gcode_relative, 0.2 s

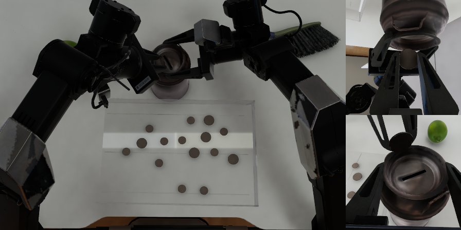R 409 16 154, -9 96 -25, 99 10 1, 70. L 387 41 185, 31 -54 -78, 88 47 2, 24. Camera 103 1 876, 25 1 -97, 0 -100 -1

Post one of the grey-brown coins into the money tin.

T1 G91 G1 X0.0 Y0.0 Z0.0 A0.0 B0.0 C0.0 S58.7
T2 G91 G1 X4.4 Y-3.3 Z-6.0 A-0.6 B0.8 C1.0 S12.5
